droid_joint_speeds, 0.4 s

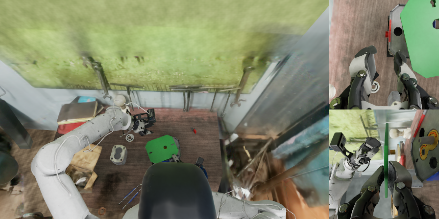R joints -55 -36 4 -128 33 -10 -53, 360 -49 193, 90 44 -5, -5 -2 -100, 6. L joints -29 -56 43 -82 1 -38 -10, 499 80 224, 12 -66 -74, -99 -17 0, 27. Camera 78 20 1211, 49 -1 -87, 1 -100 2

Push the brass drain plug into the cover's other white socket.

[-0.23, -0.32, 0.10, 0.21, -0.15, 0.08, -0.44, 1.00, 0.00, 0.00, 0.00, 0.00, 0.00, 0.00, 0.00, 0.77]
